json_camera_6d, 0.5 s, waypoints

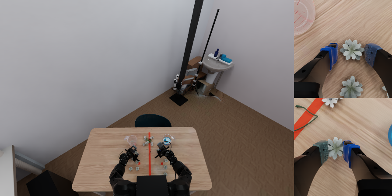R 112 499 1196, -37 18 91, 81 -43 41, 23. L -108 530 1207, 41 16 90, 79 43 -43, 42. Camera 1249, -2 -69 -72
{"right": {"position": [0.112, 0.499, 1.196], "rotation": [-0.462, -0.887, -0.013, 0.805, -0.425, 0.413], "gripper": 0.023}, "left": {"position": [-0.108, 0.530, 1.207], "rotation": [0.454, -0.890, -0.048, 0.794, 0.428, -0.433], "gripper": 0.042}}

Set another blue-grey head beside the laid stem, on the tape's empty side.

{"right": {"position": [0.071, 0.499, 1.205], "rotation": [-0.505, -0.862, -0.042, 0.762, -0.468, 0.448], "gripper": 0.012}, "left": {"position": [-0.107, 0.530, 1.208], "rotation": [0.459, -0.887, -0.051, 0.789, 0.434, -0.436], "gripper": 0.013}}
